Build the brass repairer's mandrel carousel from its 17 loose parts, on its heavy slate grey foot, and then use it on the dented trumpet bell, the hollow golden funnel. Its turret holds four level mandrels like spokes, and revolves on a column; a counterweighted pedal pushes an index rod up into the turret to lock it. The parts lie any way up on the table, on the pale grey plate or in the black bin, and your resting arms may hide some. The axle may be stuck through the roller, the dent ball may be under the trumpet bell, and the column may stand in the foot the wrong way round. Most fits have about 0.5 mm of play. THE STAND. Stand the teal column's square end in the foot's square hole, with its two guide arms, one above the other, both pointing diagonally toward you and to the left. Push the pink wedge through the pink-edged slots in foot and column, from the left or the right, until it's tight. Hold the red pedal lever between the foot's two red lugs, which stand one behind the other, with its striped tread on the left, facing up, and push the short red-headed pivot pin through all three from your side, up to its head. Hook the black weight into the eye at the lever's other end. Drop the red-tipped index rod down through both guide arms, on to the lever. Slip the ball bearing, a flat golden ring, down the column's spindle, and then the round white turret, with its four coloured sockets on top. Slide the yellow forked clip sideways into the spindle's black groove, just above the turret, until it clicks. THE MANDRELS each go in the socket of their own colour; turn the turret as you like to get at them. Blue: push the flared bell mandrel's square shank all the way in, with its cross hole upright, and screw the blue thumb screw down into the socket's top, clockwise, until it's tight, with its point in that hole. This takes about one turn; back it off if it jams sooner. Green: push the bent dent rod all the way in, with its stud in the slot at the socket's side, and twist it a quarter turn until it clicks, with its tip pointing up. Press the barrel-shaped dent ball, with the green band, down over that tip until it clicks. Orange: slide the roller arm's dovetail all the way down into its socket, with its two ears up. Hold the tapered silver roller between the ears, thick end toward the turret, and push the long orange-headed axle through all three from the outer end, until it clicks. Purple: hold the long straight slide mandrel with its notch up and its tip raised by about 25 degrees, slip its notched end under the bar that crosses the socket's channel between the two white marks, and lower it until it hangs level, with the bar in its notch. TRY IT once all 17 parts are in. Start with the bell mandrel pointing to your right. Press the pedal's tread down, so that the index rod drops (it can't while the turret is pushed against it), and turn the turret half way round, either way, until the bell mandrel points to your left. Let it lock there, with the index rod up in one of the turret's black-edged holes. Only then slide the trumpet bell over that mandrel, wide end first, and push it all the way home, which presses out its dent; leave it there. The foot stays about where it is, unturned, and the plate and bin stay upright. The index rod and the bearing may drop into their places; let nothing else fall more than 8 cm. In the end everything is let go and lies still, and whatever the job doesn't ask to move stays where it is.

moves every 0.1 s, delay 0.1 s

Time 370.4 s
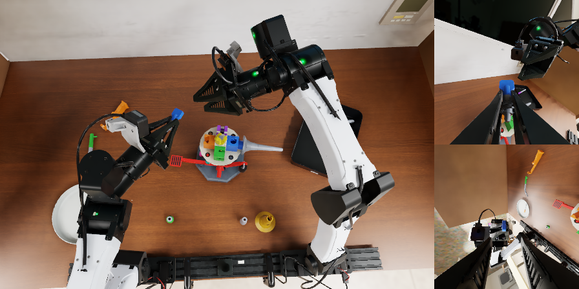C569 R493638322411544487544590499046 L482642314561503579574464444015

R503492489497499502500 L506495495501503499490
R503493489497499502500 L505495496501503499490
R503495490497499502500 L504496496
R502495491 L503496497
